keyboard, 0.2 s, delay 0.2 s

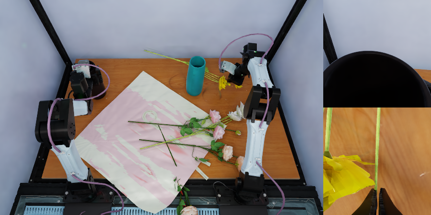R 338 899 726, -25 93 28, 41 -16 90, 2. L -357 779 706, -10 13 99, 100 0 10, 79. Camera 959, -1 85 53, 100 2 0

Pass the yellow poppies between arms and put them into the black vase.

R> r1 w1 x2 L> x11
